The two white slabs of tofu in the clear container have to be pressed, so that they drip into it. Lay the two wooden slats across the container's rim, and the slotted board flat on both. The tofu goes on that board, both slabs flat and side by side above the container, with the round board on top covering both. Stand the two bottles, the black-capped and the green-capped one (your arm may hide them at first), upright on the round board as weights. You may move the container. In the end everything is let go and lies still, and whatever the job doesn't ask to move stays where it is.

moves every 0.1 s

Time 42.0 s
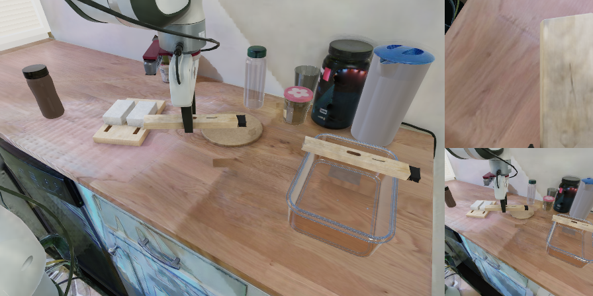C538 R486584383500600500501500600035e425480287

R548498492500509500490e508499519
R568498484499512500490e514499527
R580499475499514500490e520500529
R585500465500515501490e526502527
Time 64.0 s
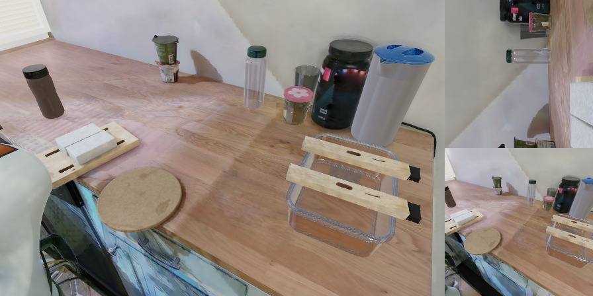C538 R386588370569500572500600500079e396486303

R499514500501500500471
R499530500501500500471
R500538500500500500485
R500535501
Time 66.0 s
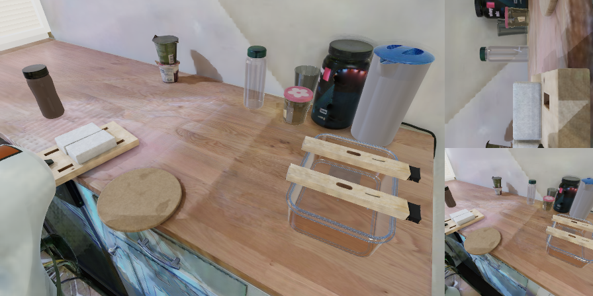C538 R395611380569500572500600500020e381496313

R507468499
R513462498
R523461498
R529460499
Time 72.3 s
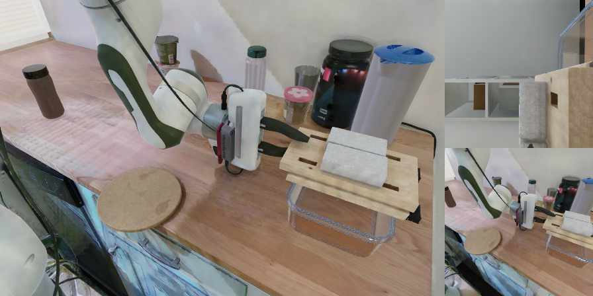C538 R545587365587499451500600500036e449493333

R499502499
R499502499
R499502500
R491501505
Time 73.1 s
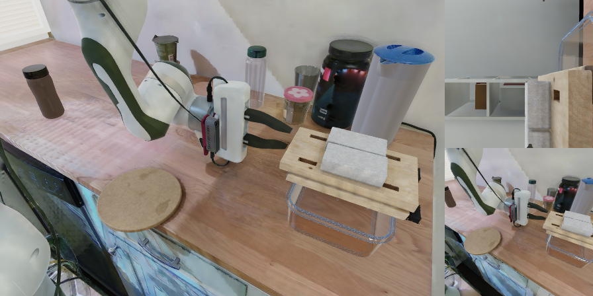C538 R536584370587500451500600500036e445492332

R492470499
R489470495
R483472495
R487485497
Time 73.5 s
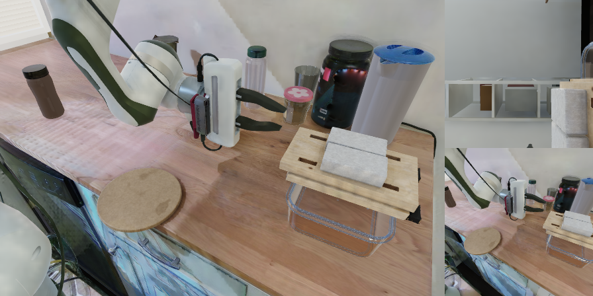C538 R531572369587500451500600500036e440487324

R496496498
R502503499
hold
hold
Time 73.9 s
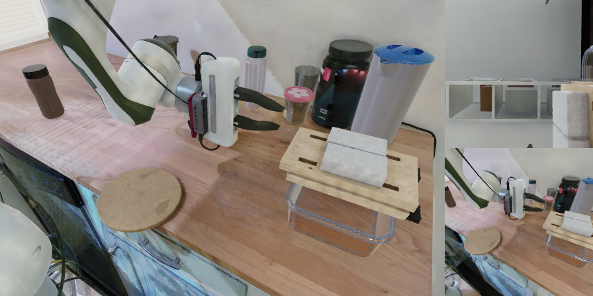C538 R530572368587500451500600500036e439486323

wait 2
R497500502e499499499
R487503507501497501500e495499499
R472506513502495502500e490497497
R455509516502493503500e484496494
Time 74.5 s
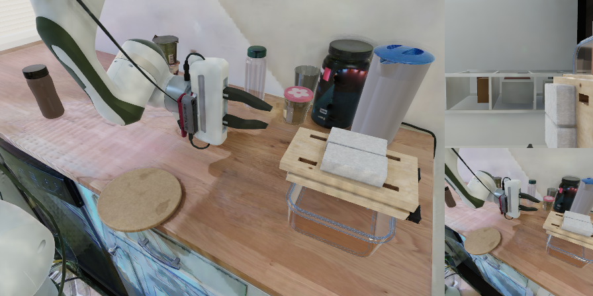C538 R522574373590503456498600501036e437486323

R444510517503492504500e482495492
R436513516503491505500e480495490
R429514513503490506500e480494487
R423515507503488506500e480494483
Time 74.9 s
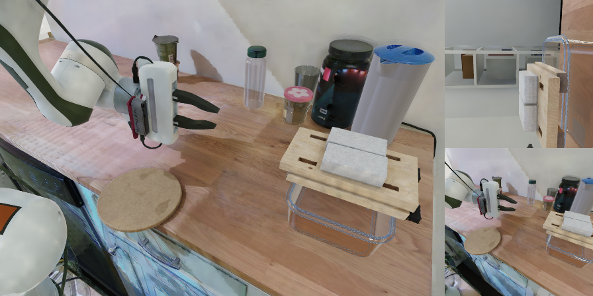C538 R494580381595511471490599504036e428484319

R420516499502488507500e482494480
R422517490502488507500e485494477
R425516484502488507500e489495477
R429516476501488507500e493495476
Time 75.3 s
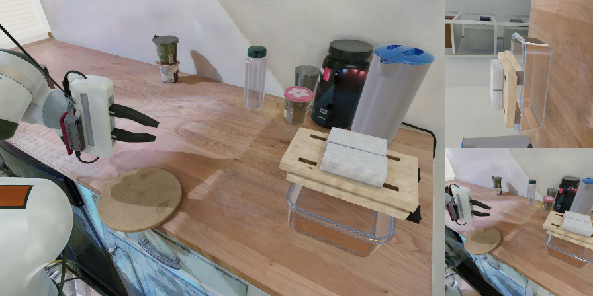C538 R460587377597521491479598504036e422482310

R434515470500488506500e497496476
R443515466499488506500e501497479
R453515464499490505500e505497481
R463513464499491505500e507498483
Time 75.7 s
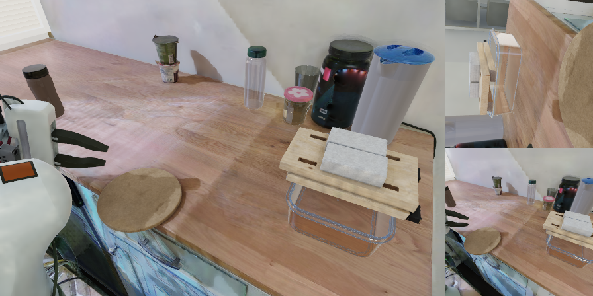C538 R436593364595529507471596498036e422480302

R470511466499492504500e508498486
R478509470499493504500e510499488
R484507475499494503500e509499491
R491506482499496502500e506500494
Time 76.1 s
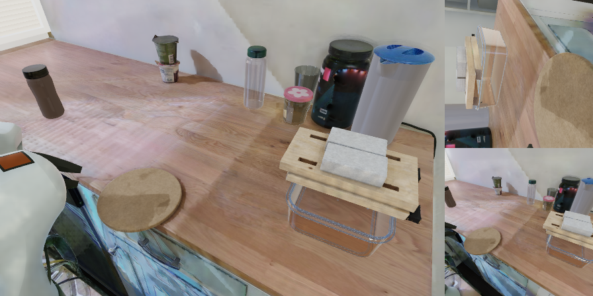C538 R427597352593533517467594493036e425480298

R496504489e503500497
R499501496e501500499
hold
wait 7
R500515499500500500506
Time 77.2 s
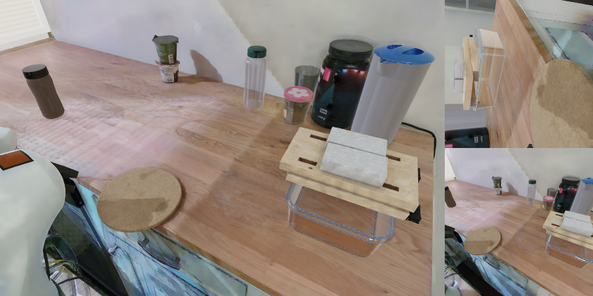C538 R426598350592534518467594493038e424480298

R500530499500500500506
R500540500
R507536505
R514530507
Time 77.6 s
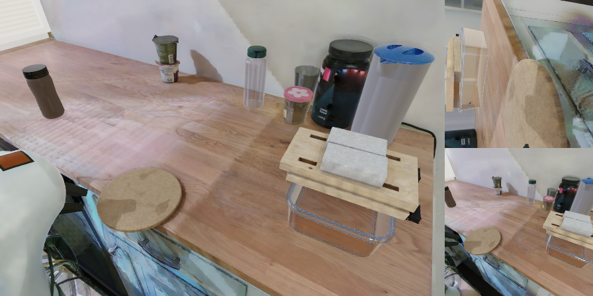C538 R428612350593534517467594493042e413482307

R523517506
R526507506
R522500506
R517501505
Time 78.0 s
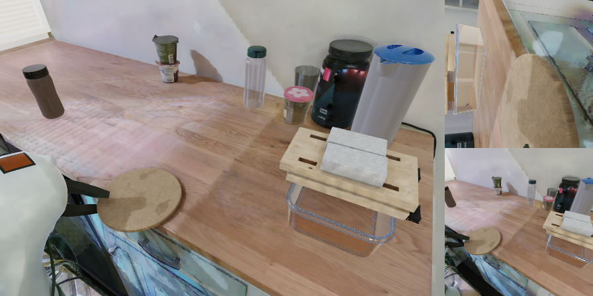C538 R437614352593534517467594493042e414482309

R508502502500499501460
R502502501500500501460
R499501500500500500474
R499501501500500500485
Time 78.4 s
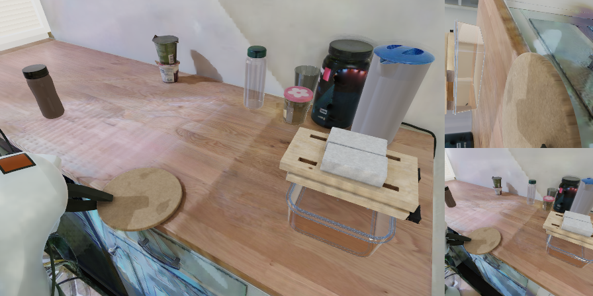C538 R439614353592534518467594493016e414482309

R499501500500500500485
R499502500500500500485
R500495500501500494490
R500487500502500489490
R499481500504500485490
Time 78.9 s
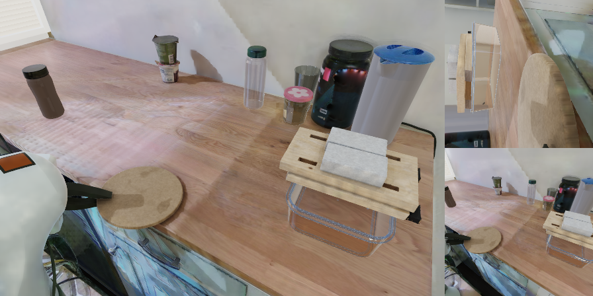C538 R439611353596523518478597495012e409484312

R498481500504500484488
R499481500503500484490
R498481501503500484492
R507468501502500490492
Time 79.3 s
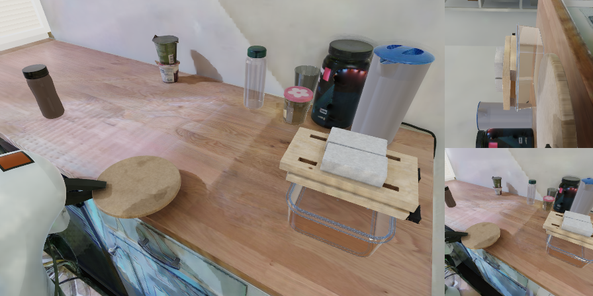C538 R439602353598500519500600499009e402487315

R514459501501500497492
R521448502
R523445503
R514469501
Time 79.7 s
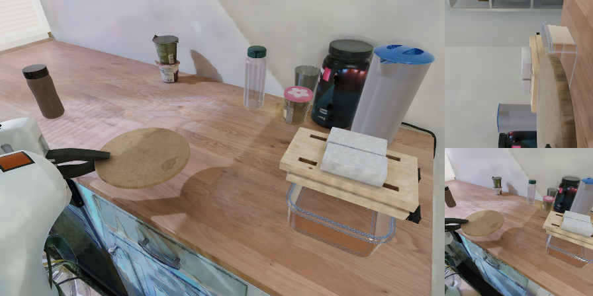C538 R446583353598501519499600500009e421480302

R505492500
R500502501
hold
R500497500
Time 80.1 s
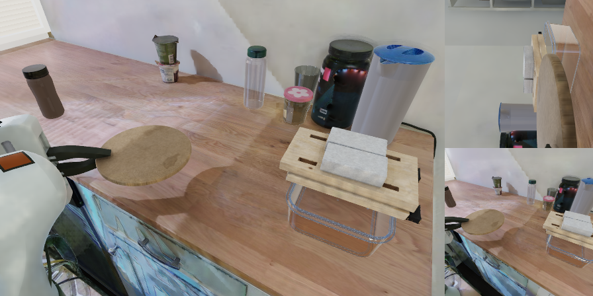C538 R446583354598500519500600500009e423480300

R501498499
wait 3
R501499502e500500501
R503499505500502501492e499500502
R507499510500505501492e499500504
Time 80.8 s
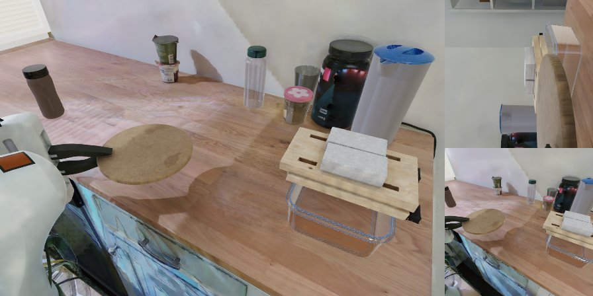C538 R448582355599500517500600500009e424480300

R513499516500507502492e497501506
R518500520500508502492e496501508
R524499523500509502492e497501510
R529497525500510501492e497501512
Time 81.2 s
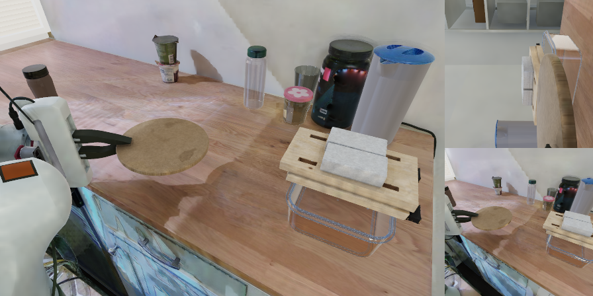C538 R456581362600503504497600500009e424480303

R537496525500511501492e499502514
R545495524500512502492e502502514
R552493522500512501492e505502513
R560491518500512500492e506502514
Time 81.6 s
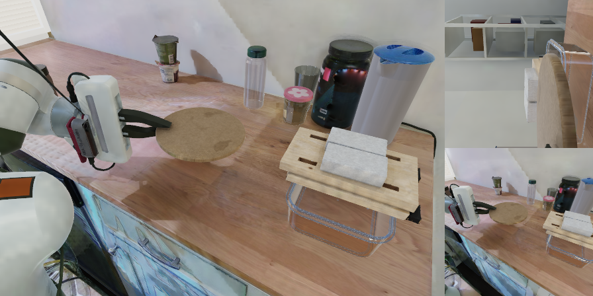C538 R477577371599504485496600502009e426481308

R565491512500512500492e508503514
R568489505500512500492e510502512
R568487499499511499492e512502510
R567488493499511499492e512503510
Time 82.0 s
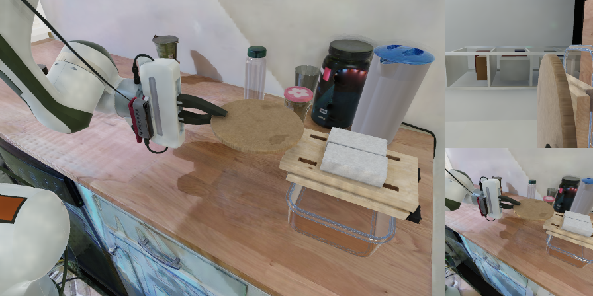C538 R506572371594503467497600502009e431482312

R564489488499510499492e512503509
R559488484499509499492e512502506
R550490482498507498492e511502505
R540492484498506499492e509502505
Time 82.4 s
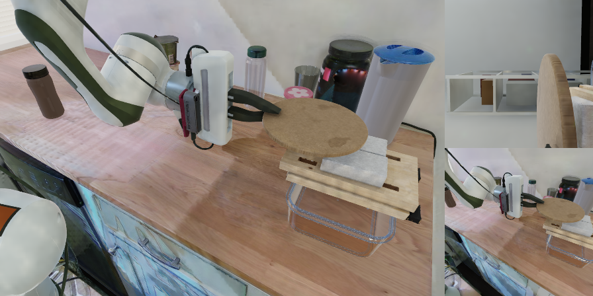C538 R529566363589500455500600500009e435483314

R529495489499504499492e507502504
R517497494e505501502
R506501498e502501501
R501502501
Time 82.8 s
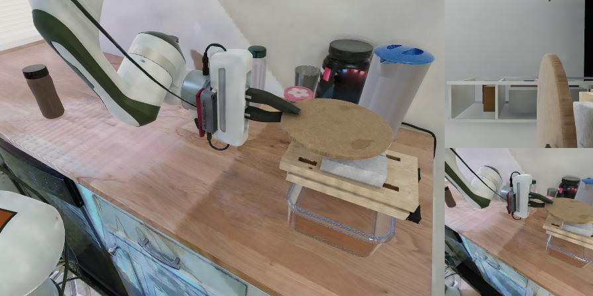C538 R536565360588500452500600500009e437483315

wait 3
R515506502
R529511503
R534512503
R526515504
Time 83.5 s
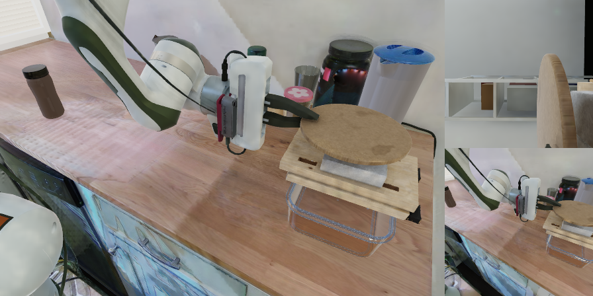C538 R546569361588500452500600500009e440486321

R519517504
R514519502
R508517501
R501511501
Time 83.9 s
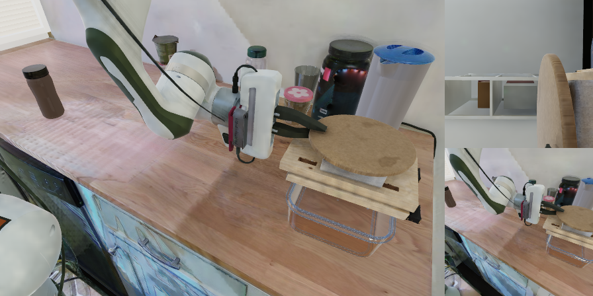C538 R551576362588500453500600499009e443489327

R500509500
R500505500500501500517
R500502500500501500517
R500500500500501500512
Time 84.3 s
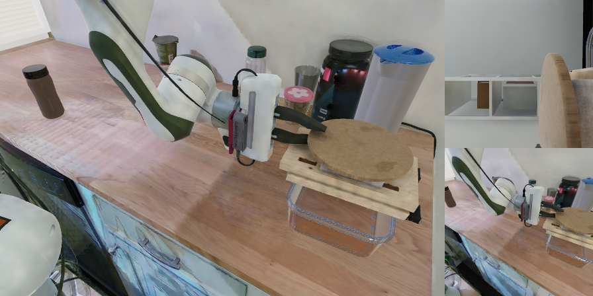C538 R551578362588499452500600499024e443489329

hold
hold
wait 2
R489498506
R479497512
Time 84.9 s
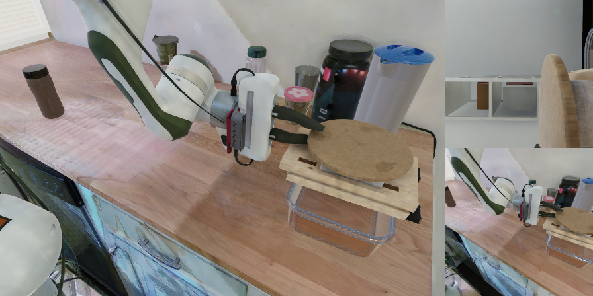C538 R548578364588499452500600499025e442489328

R477484512
R485472507
R489466503503500502500
R486468504506499503500
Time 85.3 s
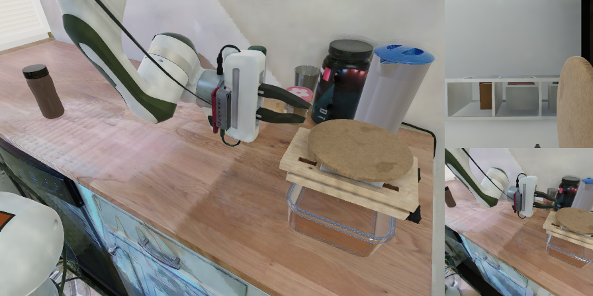C538 R541566367588502452499600502025e439486321

R478468507510499504500
R474467508513500505500
R470465510515500506500
R470464511515500506500
